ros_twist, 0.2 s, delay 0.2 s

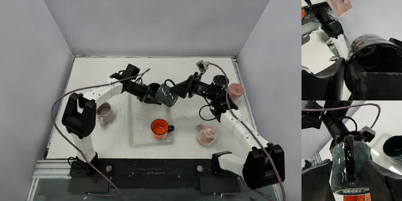R 300 -95 288, 50 87 -6, 69 -44 -58, 53. L 274 -25 204, -20 -86 -47, 69 -46 56, 7. Camera -175 8 962, 51 1 -86, 0 -100 -1

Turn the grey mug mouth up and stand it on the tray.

right_twist: {linear: {x: -0.022, y: -0.073, z: -0.022}, angular: {x: -0.34, y: 0.21, z: -0.08}}
right_gripper: {position: 0.041}
left_twist: {linear: {x: 0.045, y: 0.047, z: -0.031}, angular: {x: 0.39, y: -0.24, z: 0.14}}
left_gripper: {position: 0.000}
